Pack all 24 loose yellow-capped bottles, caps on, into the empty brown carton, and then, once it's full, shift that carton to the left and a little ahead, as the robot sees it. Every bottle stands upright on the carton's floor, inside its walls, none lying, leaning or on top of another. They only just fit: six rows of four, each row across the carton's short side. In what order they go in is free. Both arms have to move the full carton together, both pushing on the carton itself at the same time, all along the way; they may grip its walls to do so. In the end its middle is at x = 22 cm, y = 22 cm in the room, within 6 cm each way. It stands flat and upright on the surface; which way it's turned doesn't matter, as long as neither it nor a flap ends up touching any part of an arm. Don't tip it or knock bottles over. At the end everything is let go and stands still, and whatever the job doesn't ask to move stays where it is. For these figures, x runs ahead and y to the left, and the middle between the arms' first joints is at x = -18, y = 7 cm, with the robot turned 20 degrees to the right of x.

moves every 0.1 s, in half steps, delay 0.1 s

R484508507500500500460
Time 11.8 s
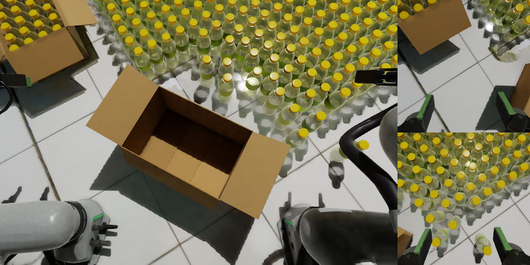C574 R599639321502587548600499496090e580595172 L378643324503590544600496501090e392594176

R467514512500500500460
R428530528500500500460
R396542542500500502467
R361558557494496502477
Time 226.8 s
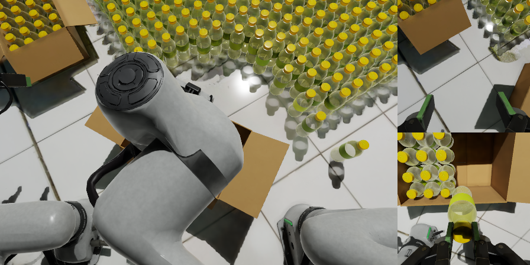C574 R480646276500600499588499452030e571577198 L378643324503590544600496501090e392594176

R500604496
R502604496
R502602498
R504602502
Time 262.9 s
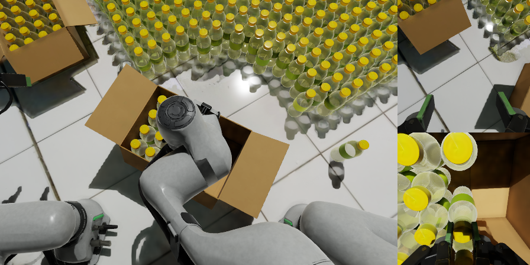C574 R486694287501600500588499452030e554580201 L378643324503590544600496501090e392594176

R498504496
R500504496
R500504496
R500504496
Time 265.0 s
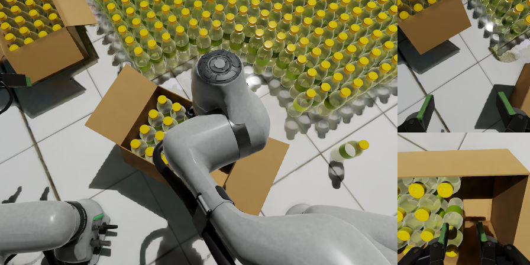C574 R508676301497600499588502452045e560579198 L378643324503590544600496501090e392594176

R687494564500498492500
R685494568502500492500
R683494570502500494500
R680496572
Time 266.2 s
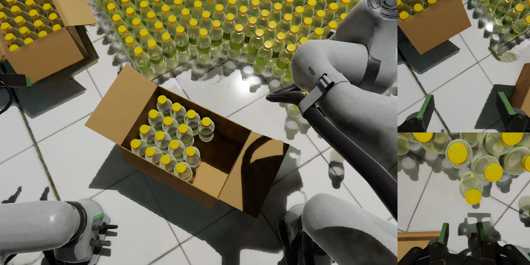C574 R579682332499600501588501452045e565571221 L378643324503590544600496501090e392594176

R541532524
R527526515
R518512509
R514500505
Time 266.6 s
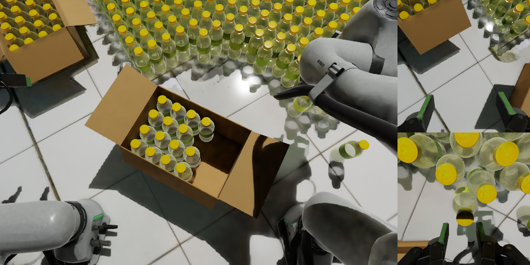C574 R583688335498600500588502452045e569570229 L378643324503590544600496501090e392594176

R512492503
R512488503
R512488503500498494500
R512488501500498494500
R512488501
R512488501
R512488501
R512488501
R512488501
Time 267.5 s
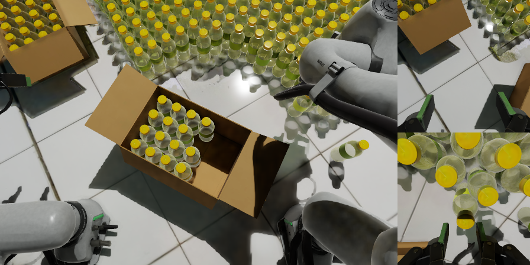C574 R583688335498600500588501453045e570569230 L378643324503590544600496501090e392594176

R510490501
R508492498
R504494496
R502496494
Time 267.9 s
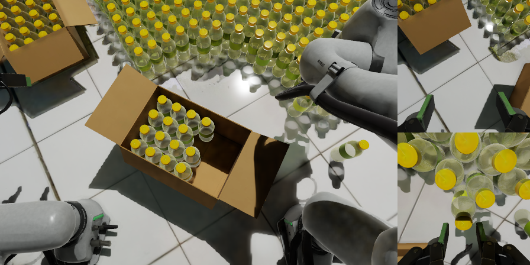C574 R584688336500600500589500454045e570569230 L378643324503590544600496501090e392594176

R502496494
R500496494
R500496494
R500496494
R500496494
R498498494
R498498494
R496500494
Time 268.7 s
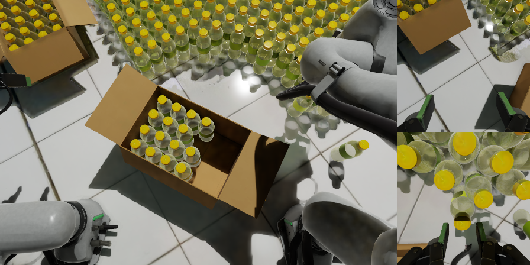C574 R585687336500600500588500453045e570569229 L378643324503590544600496501090e392594176

R496502494
R496502494
R496514494
R496526494
R496540494
R494552496
R494552502
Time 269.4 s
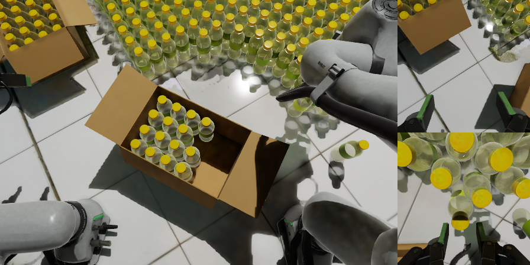C574 R585689334501600499588499453045e570569230 L378643324503590544600496501090e392594176

R492548504
R492534506
R492524508
R492516508
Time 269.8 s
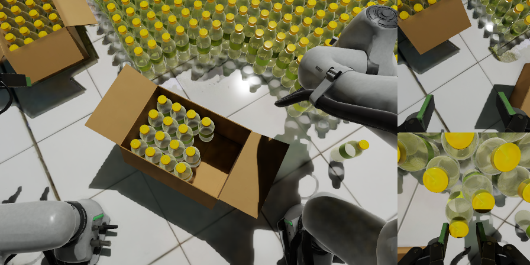C574 R585694334500600499588499453045e571569232 L378643324503590544600496501090e392594176

R492514508
R492514508
R492514508
R492514506
R492514506
R492514506
R492514506
R494514506
R494512504
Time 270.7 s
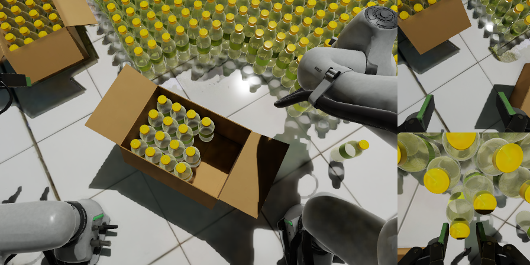C574 R585694334500600499588499453045e572569233 L378643324503590544600496501090e392594176

R496508504
R498504504
R498504504
R498504502
R498504502
R498504502
R500504502
R500504502
hold
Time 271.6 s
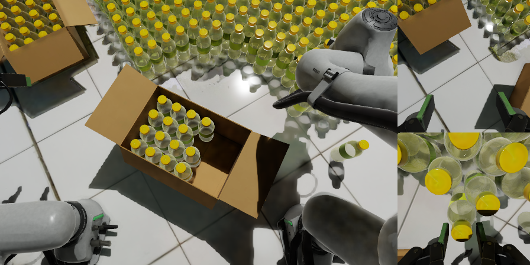C574 R585695335500600499588499453045e572569233 L378643324503590544600496501090e392594176

hold
hold
R500500502500500500460
R500500500500500500460
R500498500500500500460
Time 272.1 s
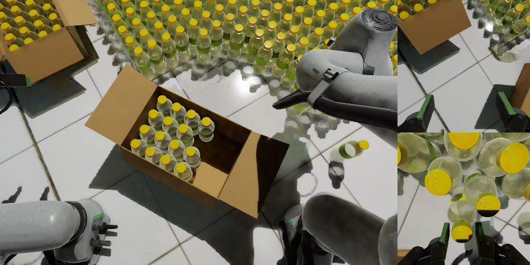C574 R585695335500600500588499453033e572569234 L378643324503590544600496501090e392594176

R500498500500500500467
R500482500500500500470
R500464500500500500470
R498426500500500500470
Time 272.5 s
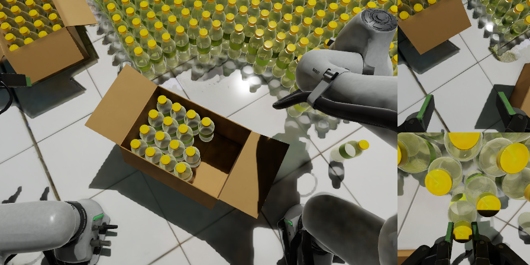C574 R585695335500600500588500453030e571569233 L378643324503590544600496501090e392594176

R498388500
R488340497
R480306493
R459292482
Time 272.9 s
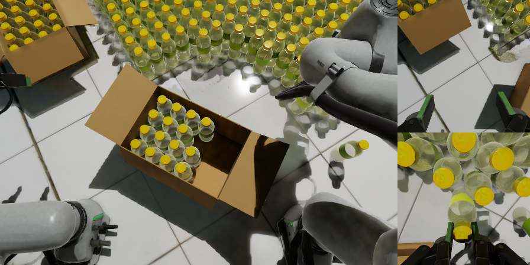C574 R584684335501600499588498453030e569570228 L378643324503590544600496501090e392594176

R437290471
R406308457
R383326448
R359358438500500506490
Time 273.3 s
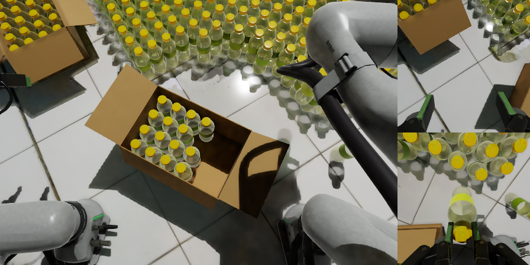C574 R574654332503600500588497453030e564573213 L378643324503590544600496501090e392594176

R343382432500500506490
R332414427
R324436424
R322456422
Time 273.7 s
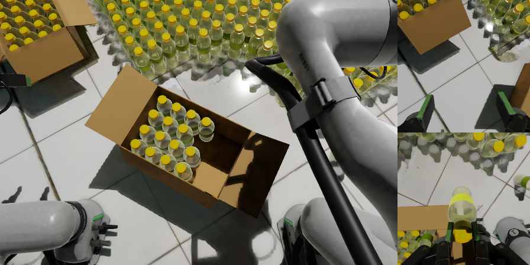C574 R554642324503600500588498452030e562576205 L378643324503590544600496501090e392594176

R320468420
R322474420
R324476422496500506490
R334476427496500506490
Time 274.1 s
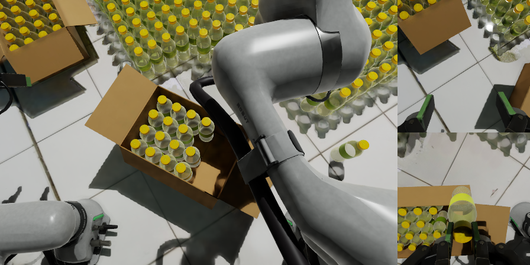C574 R524641312503600501588498452030e560579198 L378643324503590544600496501090e392594176

R341476431496500506490
R361484438496498506490
R375492445494498506490
R402504457492498506490
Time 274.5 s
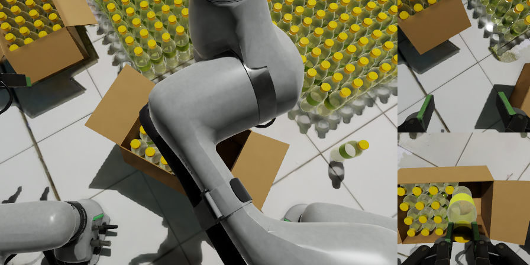C574 R503641303503600503588499452030e559580197 L378643324503590544600496501090e392594176

R422514468492498506490
R447516483494498508490
R462514494496498508490
R474502499496498508490
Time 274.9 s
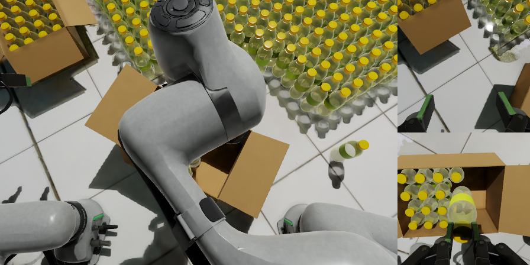C574 R495646299504600501588497452030e558580198 L378643324503590544600496501090e392594176

R480496501496500508490
R482492501498500508490
R484490501498500508490
R484488499498498508490
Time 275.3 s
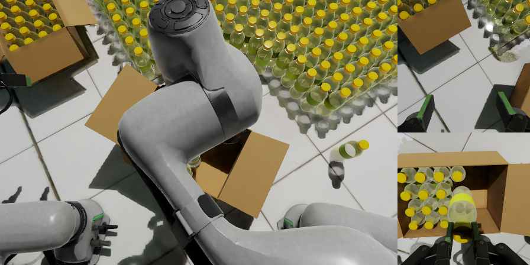C574 R495647299503600500588497452030e558580198 L378643324503590544600496501090e392594176

R484488499498498506490
R484488499498498506490
R484488499498498506490
R484488499498498506490
R484488499498498506490
R486488499498498506490
R490488501
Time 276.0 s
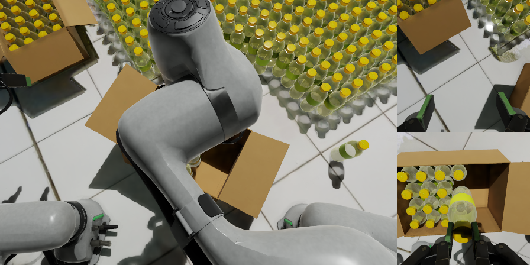C574 R493646298502600500588498452030e558580199 L378643324503590544600496501090e392594176

R494490502
R498494500
R498494500
R498496500
R498496500
R498494500
R498494500
R498494500
R498496500
R498496500
R500496500
R500496498
R500496498
R500514498
R500530500
R500560500
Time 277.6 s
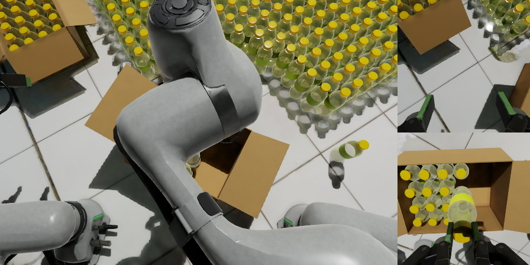C574 R492647299501600499588499452030e557580199 L378643324503590544600496501090e392594176

R502586502
R506602502
R508608500
R510608501
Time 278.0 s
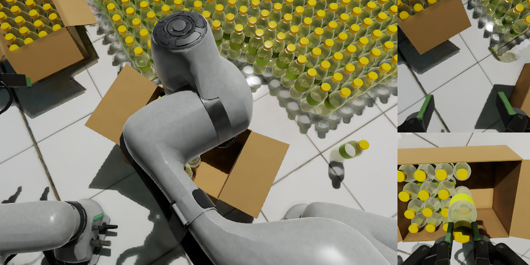C574 R491659299501600499587499452030e556580200 L378643324503590544600496501090e392594176

R510608501
R510606503
R508608500
R504602500
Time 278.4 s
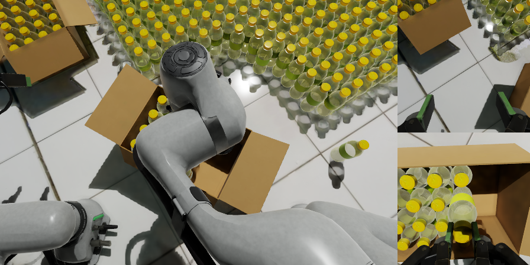C574 R492675299501600500587499451030e555579202 L378643324503590544600496501090e392594176

R504596498
R502580498
R502566498
R502552498
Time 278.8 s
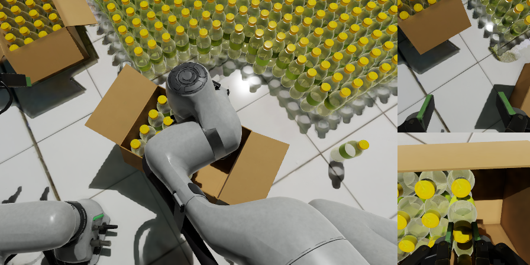C574 R492687299501600500587499451030e553579205 L378643324503590544600496501090e392594176

R502542498
R502536498
R502532498
R502522498
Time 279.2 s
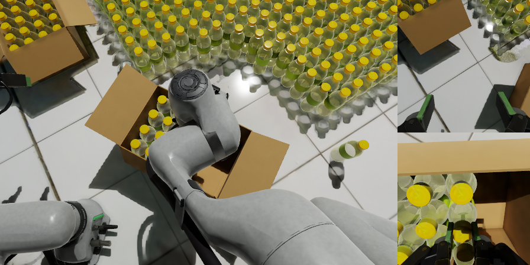C574 R492692299501600499587499452030e552578208 L378643324503590544600496501090e392594176

R502516498
R502510498
R502508496
R502508496
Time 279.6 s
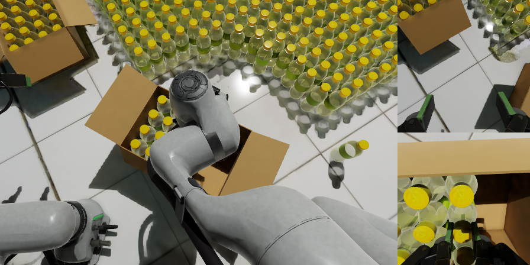C574 R492693299501600499587499452030e552578209 L378643324503590544600496501090e392594176

R502508496
R502508496
R502508496
R502508496
R502506496
R502504498
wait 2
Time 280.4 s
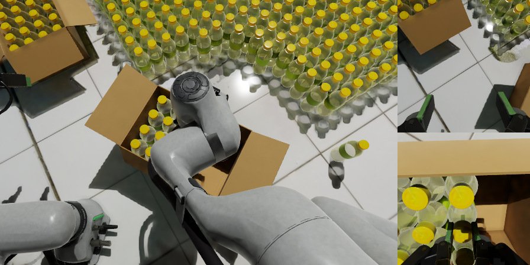C574 R493694299501600499588499452030e552578209 L378643324503590544600496501090e392594176

hold
hold
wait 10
R502500496500500500515
R502500496500500500515
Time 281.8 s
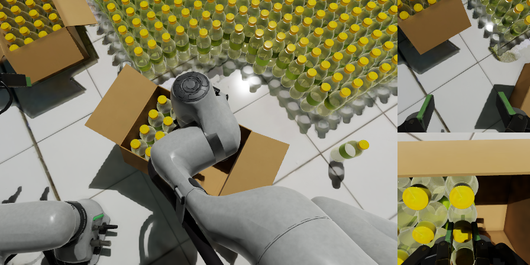C574 R493694299500600499588499453030e552578209 L378643324503590544600496501090e392594176

R500480498500500500515
R502460500500500500509
R510416509
R517378515
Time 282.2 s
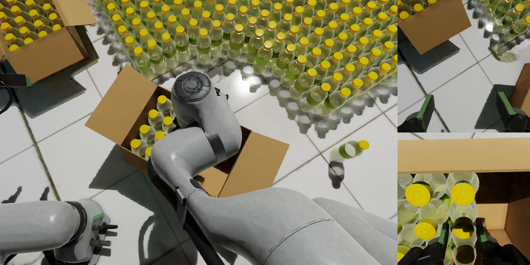C574 R492691299498600499588501453045e554577208 L378643324503590544600496501090e392594176

R551386561500492494500
R585410603502482492500
R613448634500472492500
R626476649496464492500
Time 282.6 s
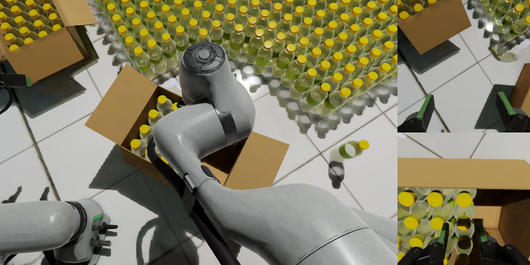C574 R500677311498600502591503459045e556576210 L378643324503590544600496501090e392594176

R626490655494456494500
R618494661494450498500
R611494664494444500500
R607494668494442500500
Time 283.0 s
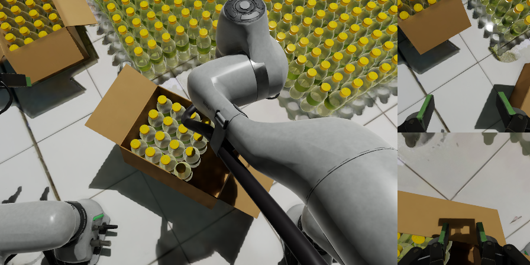C574 R518676330501600502598499478045e559573224 L378643324503590544600496501090e392594176

R605496670496444502500
R605498674496444502500
R599504668496450504500
R595510663498456504500
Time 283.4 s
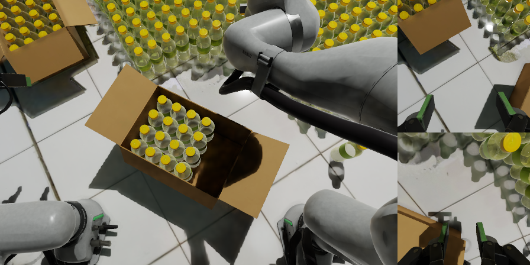C574 R538677356502600501599498511045e575571249 L378643324503590544600496501090e392594176

R584518645498466504500
R579522628498474502500
R565526602498484500500
R552528581498490498500
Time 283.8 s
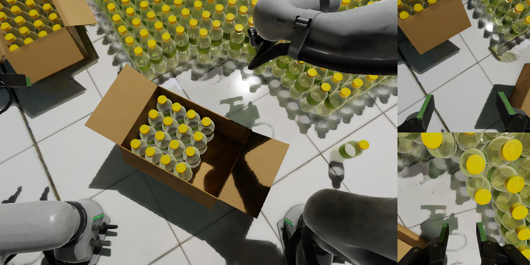C574 R548682373499600501597501525045e588576266 L378643324503590544600496501090e392594176

R535522554498494496500
R526514537500496494500
R521498525500498492500
R521486521502500492500
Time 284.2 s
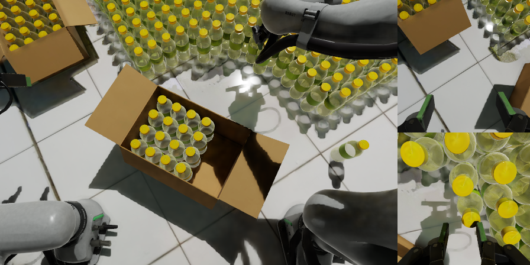C574 R551689379497600498596503529045e593581275 L378643324503590544600496501090e392594176

R523478519502502492500
R525476517503502490500
R527476517503502490500
R527478515503502490500
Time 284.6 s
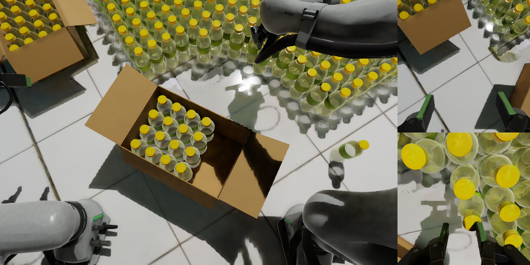C574 R551690380497600499595504530045e593582276 L378643324503590544600496501090e392594176

R527478515503502490500
R527478513503502490500
R527478513502502492500
R527478513502502492500
R527478513502502492500
R527478513502502492500
R527478513502502492500
R525480511502502492500
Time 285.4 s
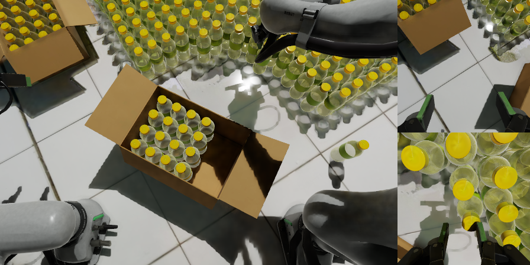C574 R552689381498600499595502530045e593582276 L378643324503590544600496501090e392594176

R518486505500502494500
R510490501
R506494496
R506496496
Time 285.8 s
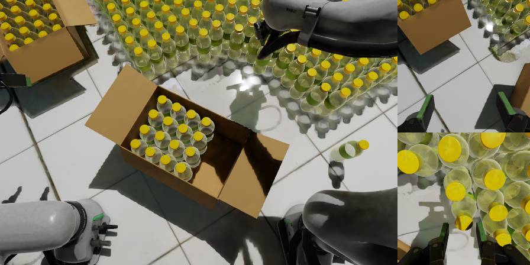C574 R553688382499600500596501530045e593582276 L378643324503590544600496501090e392594176

R504496496
R504496496
R504496496
R504496496
R504496496
R504496496
R504496498
R502496498
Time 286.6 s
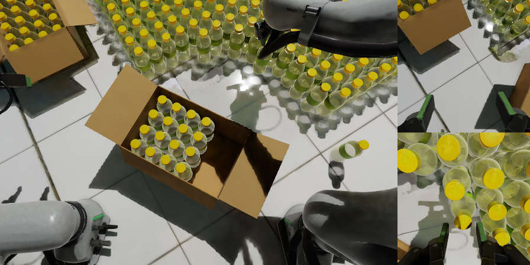C574 R554687382500600499595501530045e593582276 L378643324503590544600496501090e392594176

hold
R502510498
R502522498
R500536496
R498550496
R494550498
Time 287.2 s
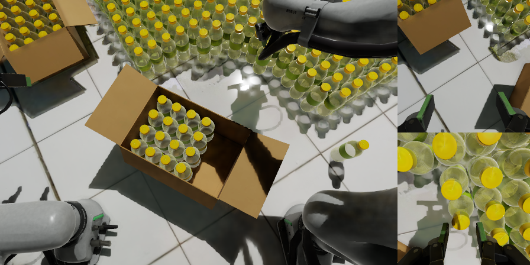C574 R555690381501600498595499530045e593583277 L378643324503590544600496501090e392594176

R492546504
R490532505
R490522507
R490516507
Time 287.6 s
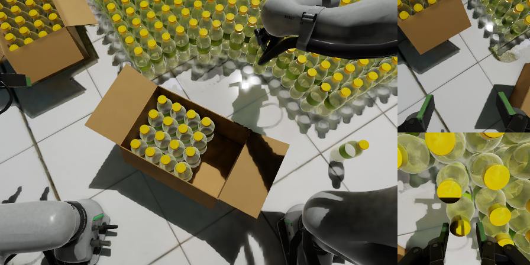C574 R555694381502600498595499530045e594584278 L378643324503590544600496501090e392594176

R492514508
R492514508
R492514508
R492512504
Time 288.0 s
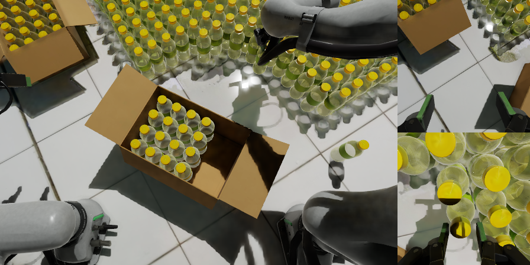C574 R555694381501600499596499529045e594584278 L378643324503590544600496501090e392594176

R494508502
R496504500
hold
hold
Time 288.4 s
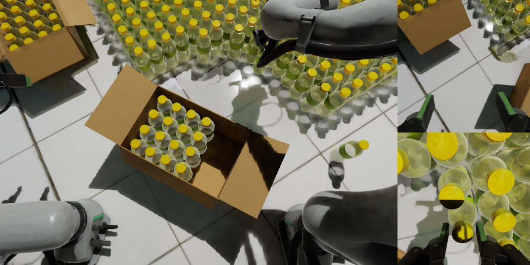C574 R554695381500600499596500529045e594584279 L378643324503590544600496501090e392594176

hold
R500500500500500500460
R500498500500500500460
R500498500500500500460
R500498500500500500467
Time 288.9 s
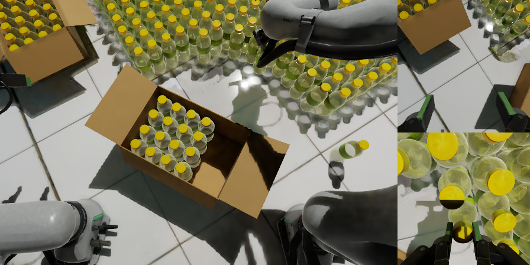C574 R554695381500600499596500529031e594584279 L378643324503590544600496501090e392594176

R500482500500500500470
R500464500500500500470
R500428498500500500470
R500390498
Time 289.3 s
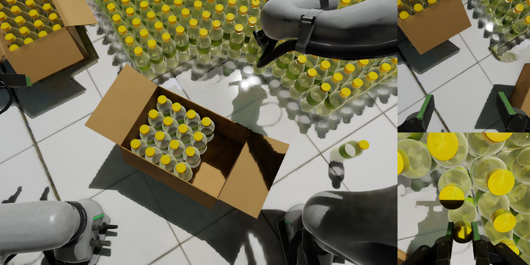C574 R554695382500600500596500529030e593583277 L378643324503590544600496501090e392594176

R497342486
R491308474
R485294451
R478294433
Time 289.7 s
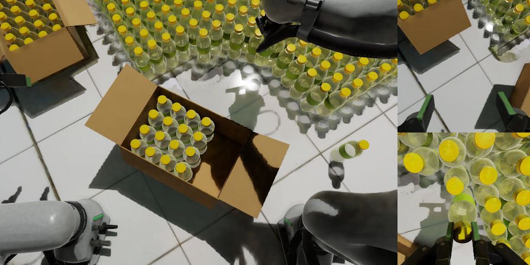C574 R553674381500600501596500526030e589578270 L378643324503590544600496501090e392594176

R467312402
R460332378498494498490
R452362353498494498490
R449390333498494498490
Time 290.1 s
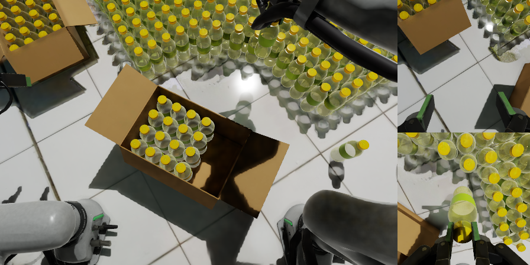C574 R545649369499600500596501527030e578572253 L378643324503590544600496501090e392594176

R446424317498494496490
R448448311500496496490
R446468307500496496490
R446480307
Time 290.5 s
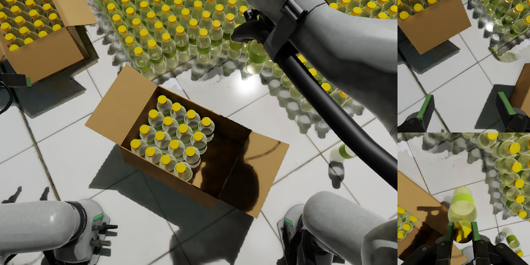C574 R535640344500600499596501527030e565571229 L378643324503590544600496501090e392594176

R444490307
R442494309
R442496311
R440496313
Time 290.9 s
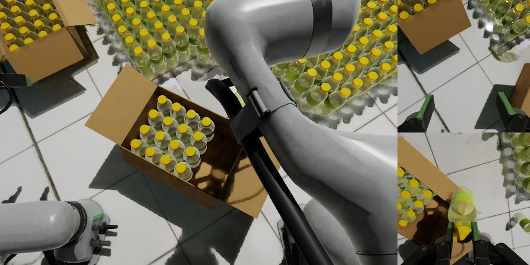C574 R526639321501600498596500528030e559576208 L378643324503590544600496501090e392594176

R438496314
R436498316
R439498328
R442500341
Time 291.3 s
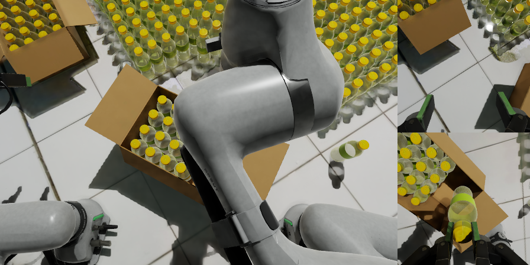C574 R515638294502600499596499529030e561586187 L378643324503590544600496501090e392594176

R449502361
R455504377
R461512400
R466518416
